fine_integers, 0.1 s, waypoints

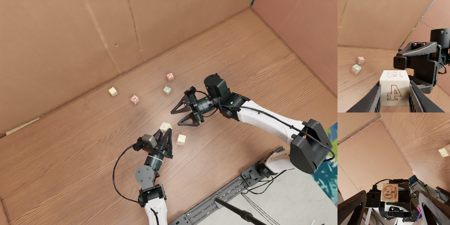R 360 -15 228, 18 95 -25, -55 -11 -83, 67. L 339 53 233, 61 -79 -2, -66 -53 53, 30. Camera 199 127 958, 26 -16 -95, -53 -85 0
35999,-1497,22841,-17108,6605,2486,6724,33880,5255,23265,17240,-3049,12717,2955

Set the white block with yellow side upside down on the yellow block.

40777,-3091,20844,-19190,5054,-1615,7232,32049,5432,23438,19387,-3237,11937,1762
